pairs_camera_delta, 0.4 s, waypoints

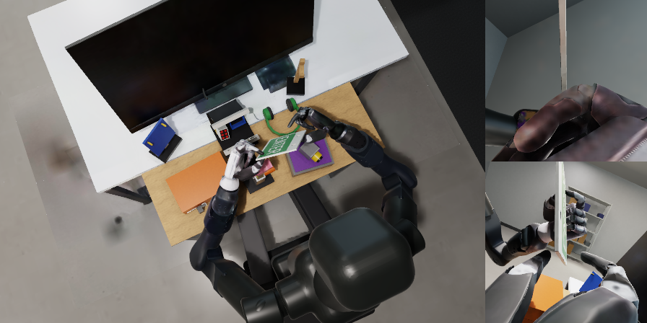R 143 -84 1154, -85 45 -26, -40 -89 -22, 34, tips 16 90 172, 17 140 186, 0 92 117, -19 97 120, -36 104 117. L 55 -17 1058, 83 -17 -54, -35 -90 -27, 3, tips -1 103 160, -1 130 171, 10 97 113, 24 100 112, 41 104 109. Camera 1456, 0 -20 -98

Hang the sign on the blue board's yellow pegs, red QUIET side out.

R: position x=+0 y=+0 z=+0 rotation rx=+0.2 ry=+0.0 rz=+0.4 grip=-1 thumb thumb_x=+0 thumb_y=+0 thumb_z=+0 middle middle_x=+0 middle_y=+0 middle_z=+0 | L: position x=+8 y=-4 z=+3 rotation rx=-1.0 ry=+1.3 rz=-2.8 grip=-3 thumb thumb_x=+0 thumb_y=+0 thumb_z=+0 little little_x=+0 little_y=+0 little_z=+0
